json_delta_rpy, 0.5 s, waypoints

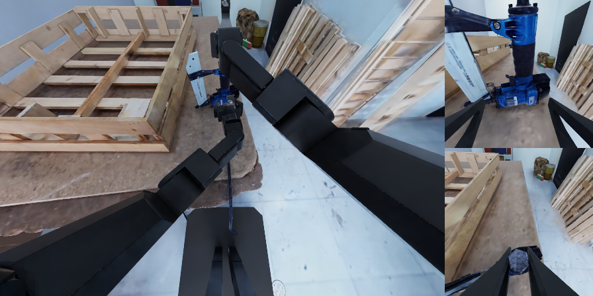R 801 14 319, 89 5 -45, 6 -100 1, 22. L 704 4 142, 99 16 1, 16 -99 1, 85. Base. Camera 218 24 549, 50 0 -87, 0 -100 0

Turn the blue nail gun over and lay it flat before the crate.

{"right": {"position": {"x": -14.1, "y": 38.7, "z": -1.7}, "rotation": {"roll": 0.1, "pitch": 0.4, "yaw": 1.8}, "grip": 0.00}, "left": {"position": {"x": -7.5, "y": 26.8, "z": 1.2}, "rotation": {"roll": -0.7, "pitch": 0.4, "yaw": 1.8}, "grip": 0.86}, "base": {"forward": 5.5, "left": -6.0, "turn_left": -1.2}}
